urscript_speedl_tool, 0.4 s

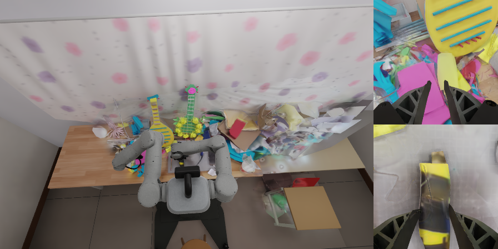R -69 1351 426, 9 99 7, 99 -10 5, 42. L -397 1215 449, 21 79 58, 94 -1 -33, 24. Camera 1374, -1 87 49, 100 2 0

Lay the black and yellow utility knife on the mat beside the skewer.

speedl(in_tool([0.000, 0.000, 0.007, 0.00, 0.00, 0.00]), a=5) # right
rq_move(255) # right
speedl(in_tool([0.000, 0.000, 0.000, 0.00, 0.00, 0.00]), a=5) # left
rq_move(181) # left
